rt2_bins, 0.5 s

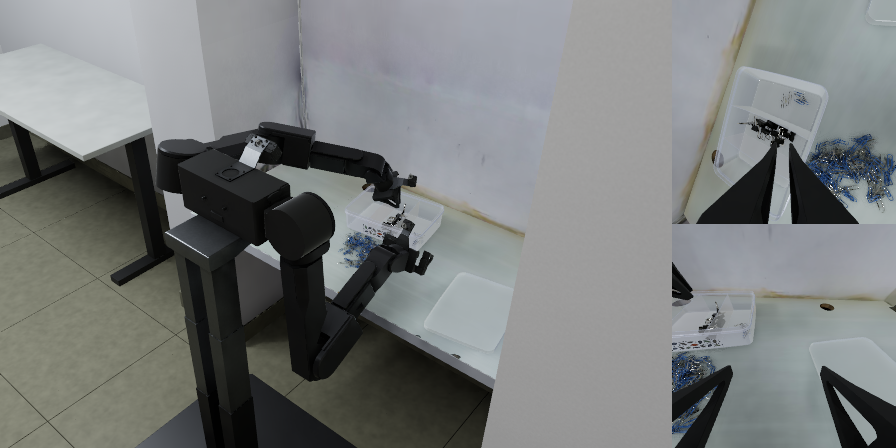R 443 -231 120, 93 0 -36, 0 -100 1, 99. L 580 -64 147, 45 -22 -87, -85 -40 -34, 14. Camera -818 -1002 1214, 63 53 -56, 65 -76 0

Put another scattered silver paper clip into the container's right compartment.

1 128 128 128 128 128 128 2 128 128 128 128 128 128 216
